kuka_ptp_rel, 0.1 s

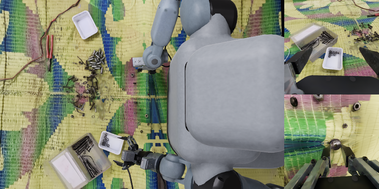R joints -52 38 -51 105 96 -19 54, 126 -197 19, 0 0 -100, 9 -100 0, 23. L joints 116 -72 -28 -123 -10 15 -2, 292 202 223, 79 -14 -59, -18 -98 -1, 101. Camera 174 20 1358, 0 -6 -100, -100 0 0

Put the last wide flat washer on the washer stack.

R: PTP_REL {A1 -0.02, A2 -0.10, A3 -0.04, A4 0.16, A5 -0.11, A6 -0.05, A7 -0.10}
R: GRIP(36.7)
